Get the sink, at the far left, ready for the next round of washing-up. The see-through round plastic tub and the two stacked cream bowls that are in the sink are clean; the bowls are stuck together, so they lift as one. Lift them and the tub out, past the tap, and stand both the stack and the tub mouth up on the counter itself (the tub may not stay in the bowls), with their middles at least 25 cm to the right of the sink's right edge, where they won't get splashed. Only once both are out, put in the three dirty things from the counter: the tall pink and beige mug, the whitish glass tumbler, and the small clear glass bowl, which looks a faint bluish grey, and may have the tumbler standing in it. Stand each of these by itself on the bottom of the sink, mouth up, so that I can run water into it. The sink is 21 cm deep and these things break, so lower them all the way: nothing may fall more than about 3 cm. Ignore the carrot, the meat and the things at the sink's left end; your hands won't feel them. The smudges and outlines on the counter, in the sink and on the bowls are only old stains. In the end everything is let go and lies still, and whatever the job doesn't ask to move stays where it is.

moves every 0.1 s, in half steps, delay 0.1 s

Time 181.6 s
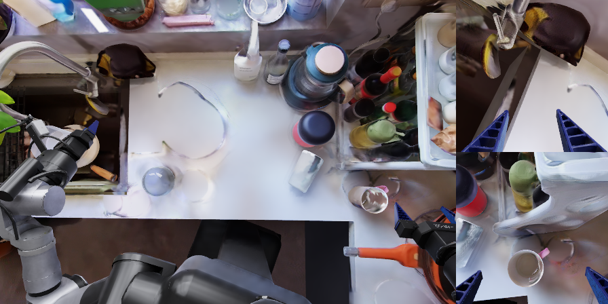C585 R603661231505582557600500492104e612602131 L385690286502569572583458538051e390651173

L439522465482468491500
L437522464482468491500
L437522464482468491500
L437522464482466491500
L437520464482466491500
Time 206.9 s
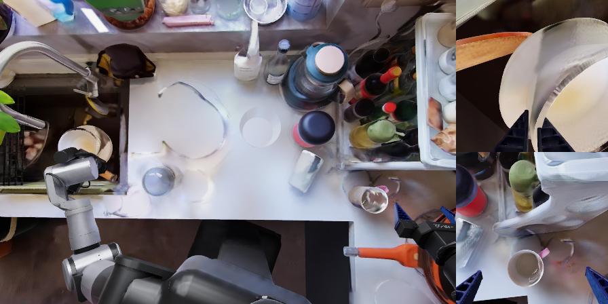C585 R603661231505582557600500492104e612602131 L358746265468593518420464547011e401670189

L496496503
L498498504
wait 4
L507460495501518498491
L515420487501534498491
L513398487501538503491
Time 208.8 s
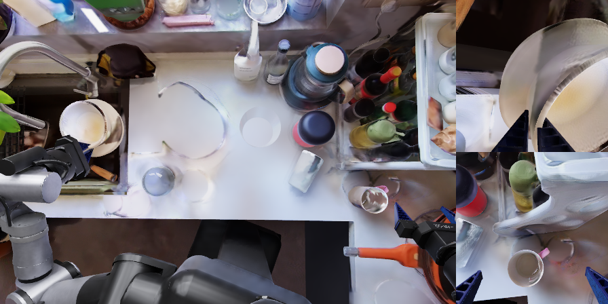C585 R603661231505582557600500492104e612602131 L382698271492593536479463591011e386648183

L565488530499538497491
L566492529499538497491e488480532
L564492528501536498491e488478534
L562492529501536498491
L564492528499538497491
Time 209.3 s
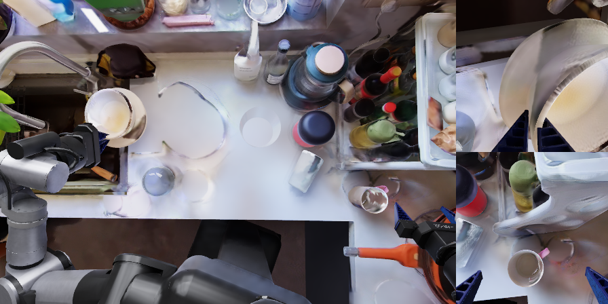C585 R603661231505582557600500492104e612602131 L398695278505593536511464593011e383644192

L565490530499538497491
L564490529499536497491
L564490529499536497491
L563490531501536498491
L565490530501536498491
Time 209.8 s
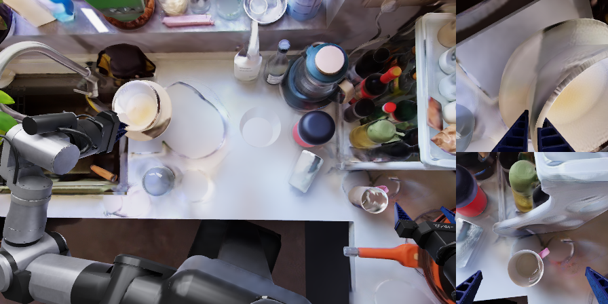C585 R603661231505582557600500492104e612602131 L415692285517593531542464583011e382640205

L569492528499536497491
L570494526499534497491
L569496523499532497491
L572498518500528496491
L575500515500526496491
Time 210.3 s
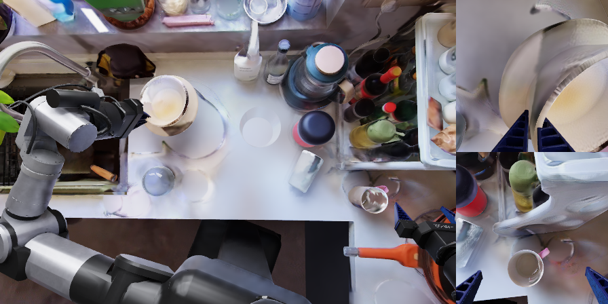C585 R603661231505582557600500492104e612602131 L432691292526593525566464566011e384636219

L574502512499524497491
L572500512499522497491
L569504510499520497491
L561506508499518497491
L545506504499512497491
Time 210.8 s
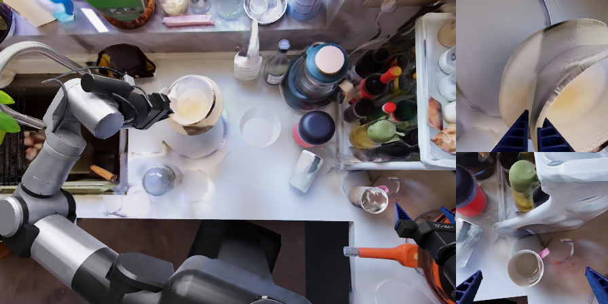C585 R603661231505582557600500492104e612602131 L449692295531593519578464551011e390636230

L528516503497506496491
L517524502498504499491
L513524500
L513516500499502497491
L512510499
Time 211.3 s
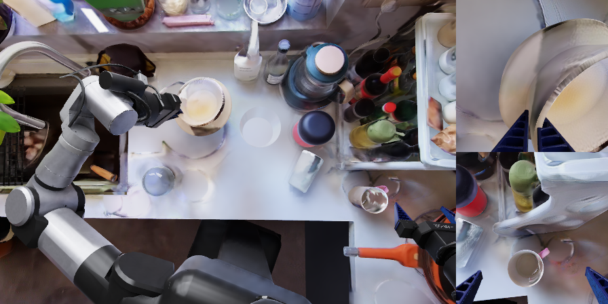C585 R603661231505582557600500492104e612602131 L453696295531593517581465547011e393638234

L509510500
L506512501
L507514499
L505516498
L505512498
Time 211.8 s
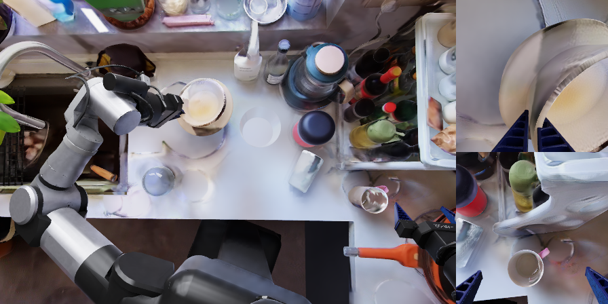C585 R603661231505582557600500492104e612602131 L454699296532593517581464546011e393640234

L505506498
L505502498
L505500498
L505500498
L505500498
L505500498
hold
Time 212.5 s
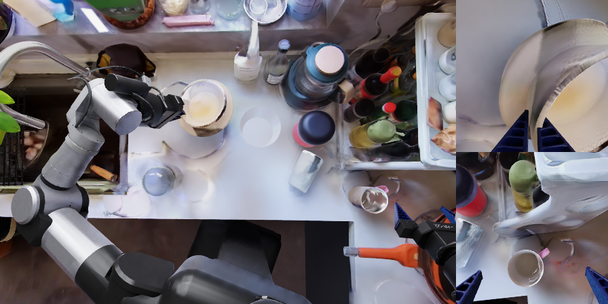C585 R603661231505582557600500492104e612602131 L454700295532593517581464547011e394641234

hold
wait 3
L500500500500500500536
L500500500500500500536
L496504498500500500527
L496506496497500501508
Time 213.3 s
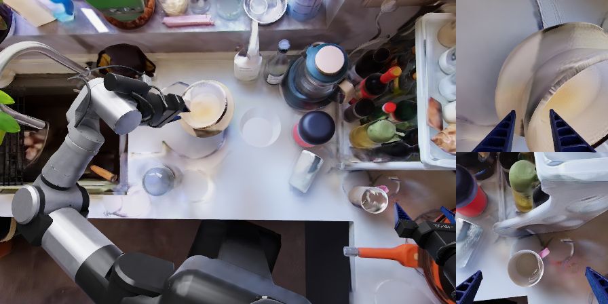C585 R603661231505582557600500492104e612602131 L455699296533593517580462546041e394641234

L496506496
L499504497
hold
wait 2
L493486496
L489470495
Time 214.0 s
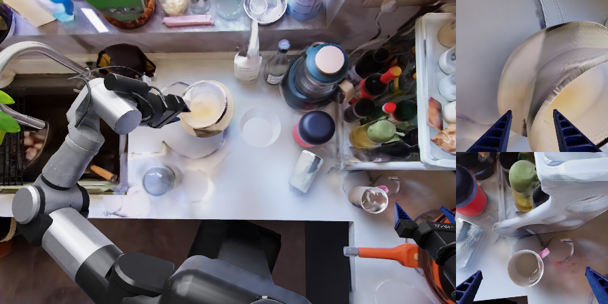C585 R603661231505582557600500492104e612602131 L455700295533593516580463547045e393640233

L479452489
L475444483
L469462469496502504540
L468484453493502505540
L466502443487502507540
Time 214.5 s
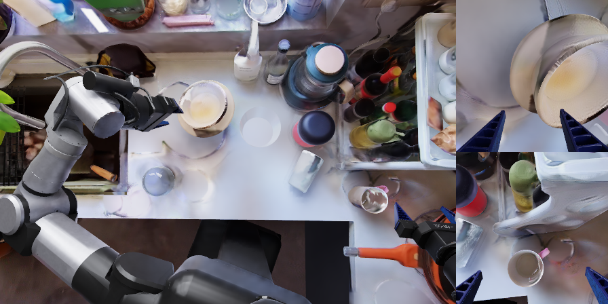C585 R603661231505582557600500492104e612602131 L449690290532594514581465547068e390635231

L466510438484502510526
L466512438481502511514
L467512437479504512500
L466510438479504512500e488462492
L466512438479504512500e488456492
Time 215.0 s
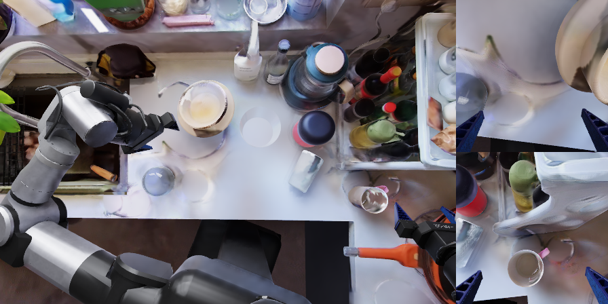C585 R603661231505582557600500492104e612602131 L442692276525597499584478550103e387632226

L462514437478504513500
L463514435479504512500
L467512437482502509500
L468510439487502507500e487468473
L480506463494502504500e490462484
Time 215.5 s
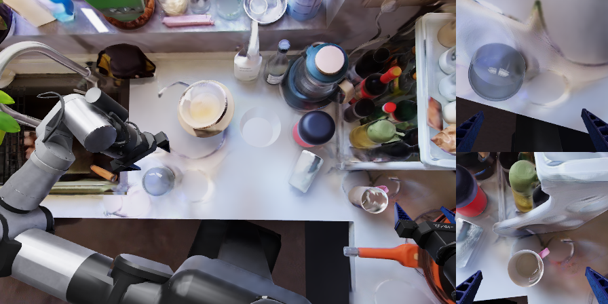C585 R603661231505582557600500492104e612602131 L432695258516597480587496550103e384626222

L480506468
L481506466499500502500
L483508462e488496470
L488504474e493486479
L488502479
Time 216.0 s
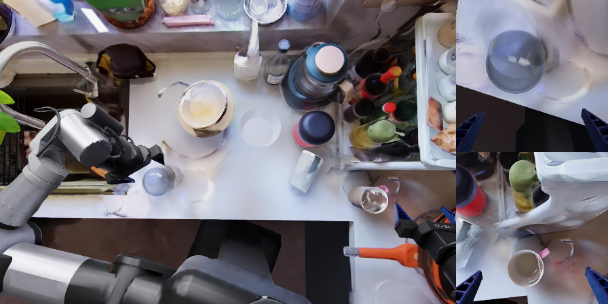C585 R603661231505582557600500492104e612602131 L428696250514596478587498550103e381622216

L491502482
L493504483
L492502485e496488489
L492502485e498484490
L492502485
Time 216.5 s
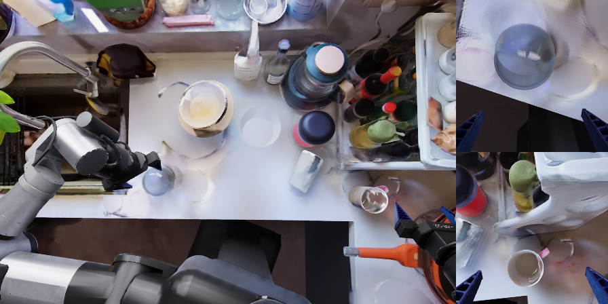C585 R603661231505582557600500492104e612602131 L426697245514596478587499550103e380622211

L495502488
L496502494
hold
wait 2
L500528496499500502500
L498558495
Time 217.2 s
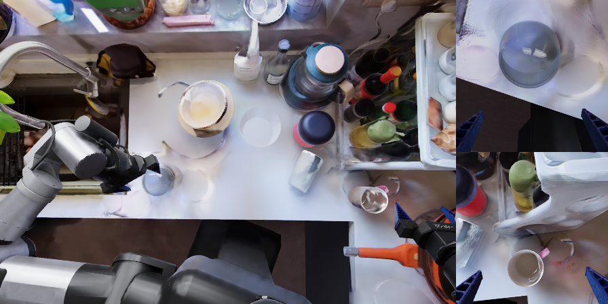C585 R603661231505582557600500492104e612602131 L425699244514596478587499550103e379621209

L499568493
L501568494499502502500
L502568492
L502566492
L502540496
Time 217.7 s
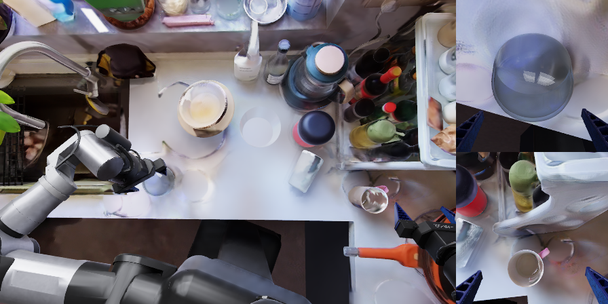C585 R603661231505582557600500492104e612602131 L425716242512597477587500548103e380624211

L504528497
L502530501
L501522498498498499460
L502506501500498500460
L499502502500500500460
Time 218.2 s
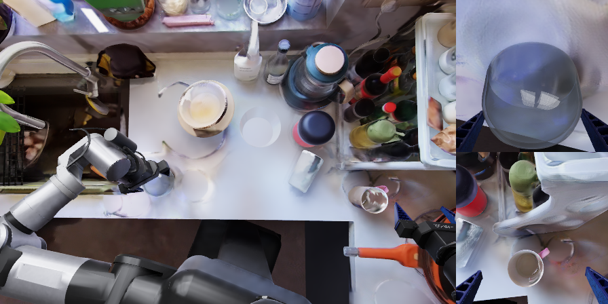C585 R603661231505582557600500492104e612602131 L425722241513596477587500549101e381628213

L499502502500500500460
L499502502500500500460
hold
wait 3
L499488502
L499474502
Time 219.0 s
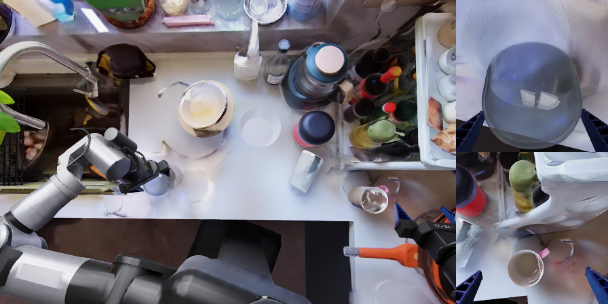C585 R603661231505582557600500492104e612602131 L425722241513596476588500548101e381628213

L500458500
L500450500
L499470502
L499490502
hold
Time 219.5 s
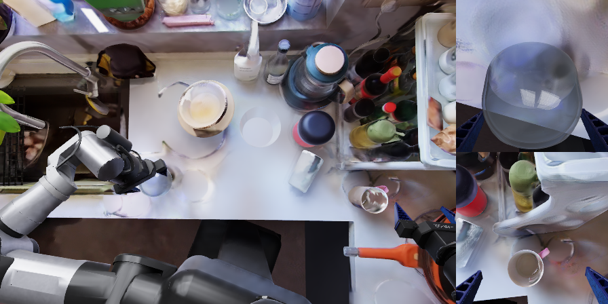C585 R603661231505582557600500492104e612602131 L425714241513596477587500549101e380623212

hold
hold
L535470506494494486490
L571442511489488472490
L581432525490484466490
L583434521488484465490
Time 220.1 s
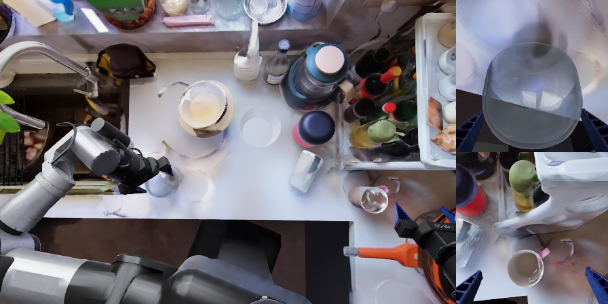C585 R603661231505582557600500492104e612602131 L435706242527592472584492554101e380624213

L582434523490486466490
L583432521489486463490
L582432519489484463490
L582432519488484465490
L584432520488486465490e512544513
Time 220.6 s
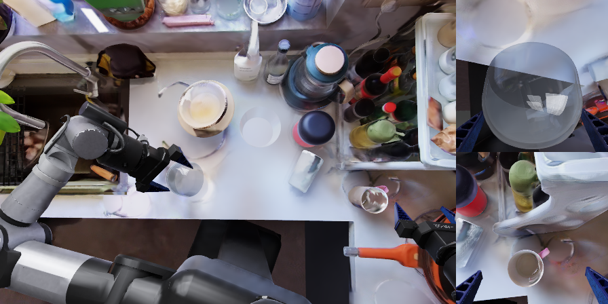C585 R603661231505582557600500492104e612602131 L457689245558575468570474566101e382630215

L586432520488486465490e514550512
L587430519487486462490
L586428520487486462490
L584430520488484465490
L585428518489484463490
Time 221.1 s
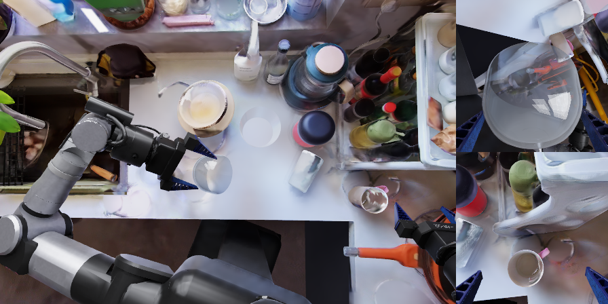C585 R603661231505582557600500492104e612602131 L479671250582549470550463578101e386641218

L585428513487486462490
L584428515487488462490
L581430513488488465490
L577432512489488468490
L545460504494494481490e528540503
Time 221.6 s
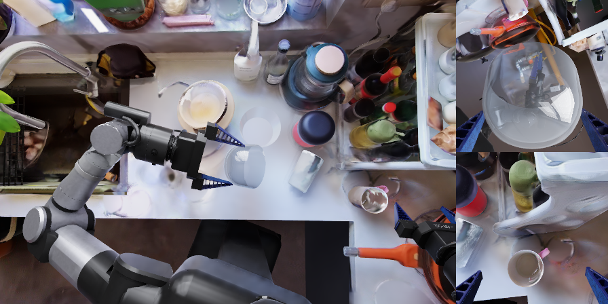C585 R603661231505582557600500492104e612602131 L500654254596517479527460588101e392652220

L515486501499500493490e516522499
L501496503
L501496503
L502496501
L501496503
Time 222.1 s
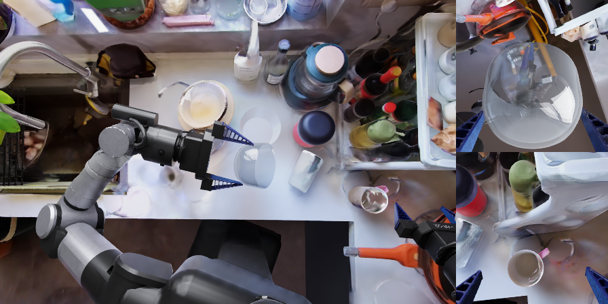C585 R603661231505582557600500492104e612602130 L503651254597512479524460589101e395657220

hold
hold
R498502499499500502500e501502498
R491508496500502509500e499510493
R482516491502502519500e498520486
R472524488502502528500e497530479
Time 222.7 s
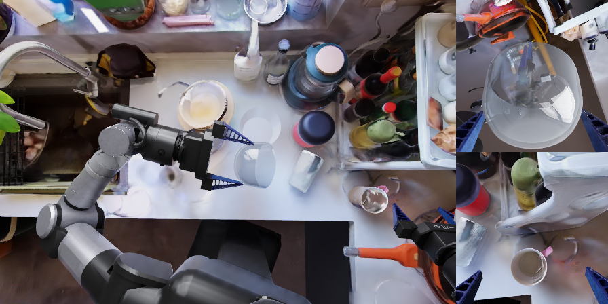C585 R602662231501582557600504492104e612604130 L503650255597511479523460589101e395657221

R462526490503504535500e497540479
R449526495505504543500e497550479
R435524501508504551500e495562478
R422516508511502559500e494572481
R411506518515502563500e493580487
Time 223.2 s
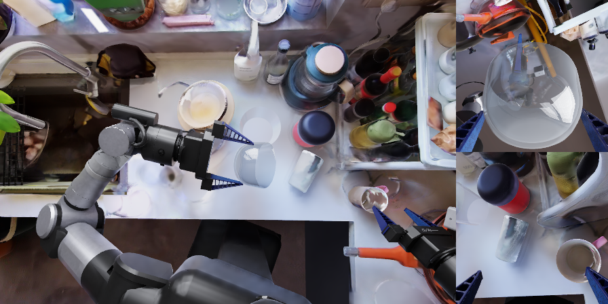C585 R588668229472574561591541491104e611616124 L503650255597511480523460589101e395657221

R404494526516502566500e491586496
R396482529517498569500e489590508
R395470535519496570500e487592518
R398462539516496571500e484592528
R400454539513494569500e484588537
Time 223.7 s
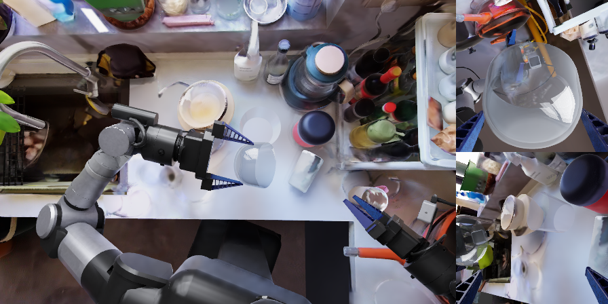C585 R562664236437535569549587502104e608638125 L503650255597511480523460589101e395657221

R403450537513492564500e481582542
R409450531511492559500e479574546
R415454527505490554500e477566547
R424458522504488547500e478556549
R433462518503490539500e480546544
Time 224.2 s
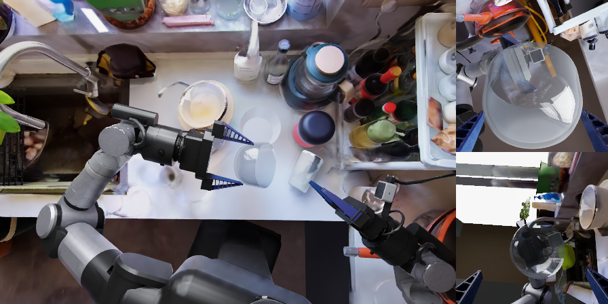C585 R539651244425490565497599512104e603657135 L503650255597511480523460589101e395657221

R445472513500492531500e484534537
R458480508498492521500e488524530
R475490505498494513500e493514519
R489494504e497506510
hold
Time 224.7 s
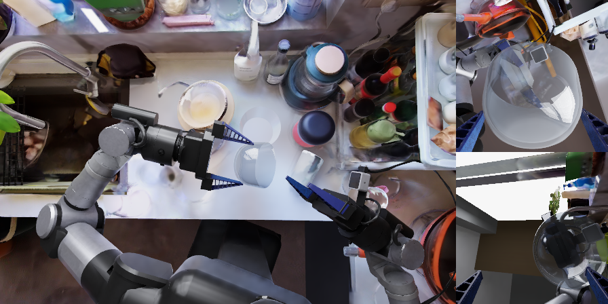C585 R529645247425474561476596511104e599664142 L503650255597511480523460589101e395657221

hold
hold
hold
R490498506500500500460
R480496513500500500460
R482494509500500500461
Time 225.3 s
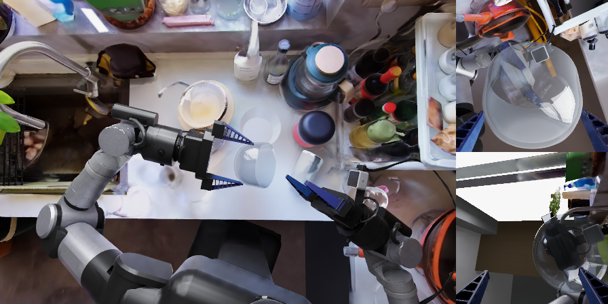C585 R527645248425474561475596511080e599665144 L503650255597511480523460589101e395657221

R481492506502500501480
R477492511503500499492
R480492508
R481492506
R479494507
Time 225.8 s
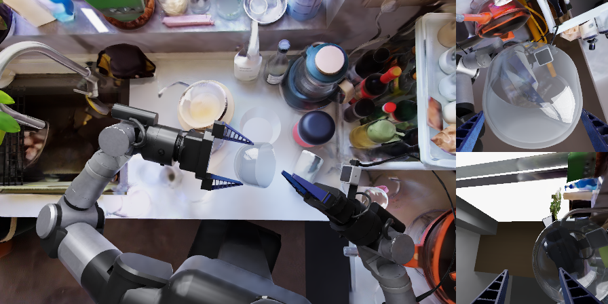C585 R523644251426474561476596511052e599666148 L503650255597511480523460589101e395657221

R477492506
R479492505
R480492504
R486494502
R487494503
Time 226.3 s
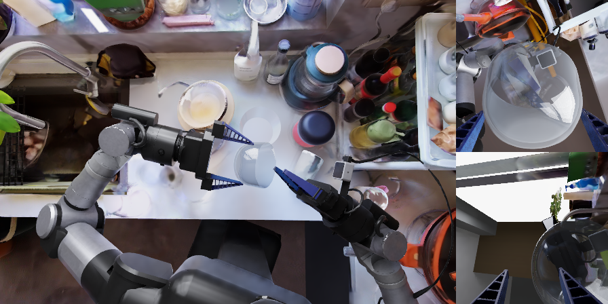C585 R519642253426474561476596511052e599667151 L503650255597511480523460589101e395657221

R487494504
R486494502
R487496500
R488496501
R490494502
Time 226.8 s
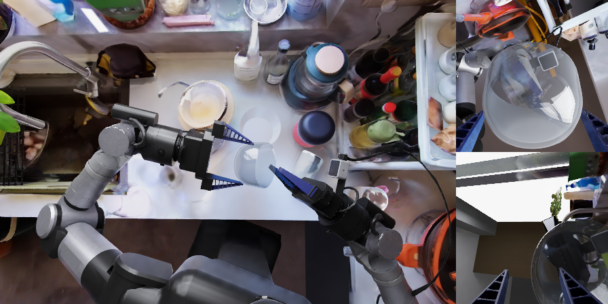C585 R516642254426474561476596511052e599667154 L503650255597511480523460589101e395657221

R490494502
R490496502
R490496502
R491496500
R491496500
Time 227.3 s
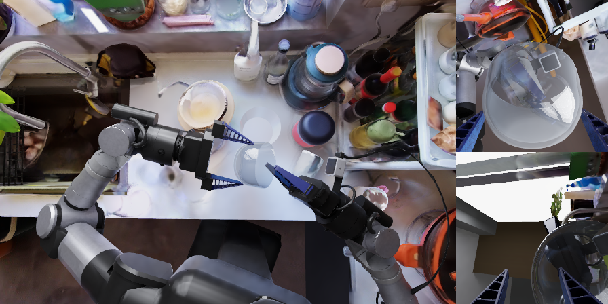C585 R514641255425474561476596511052e599667156 L503650255597511480523460589101e395657221

R491496500
R490496502
R490496502
R491496500
R494496499
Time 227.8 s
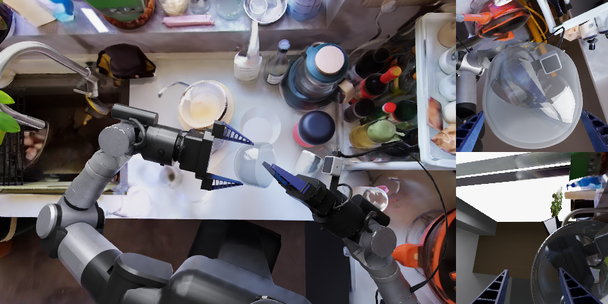C585 R512640256425474561476596511052e599667157 L503650255597511480523460589101e395657221

R494496499
R494498499
R496498498500498500460
R499498497500498500460
R499498497500500500463
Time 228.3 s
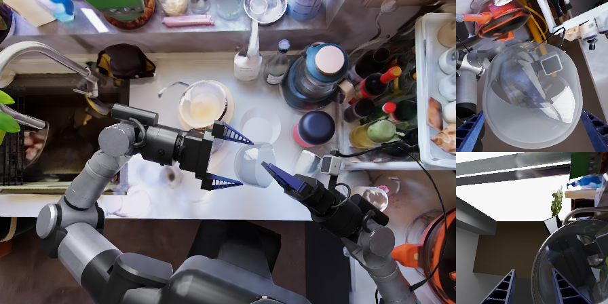C585 R511640256425474561475596511028e599667158 L503650255597511480523460589101e395657221

R500500500500500500482
R500498500500500500495
R500498500500500500495
R500498500500500500495
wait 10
L500502500500500500514
hold
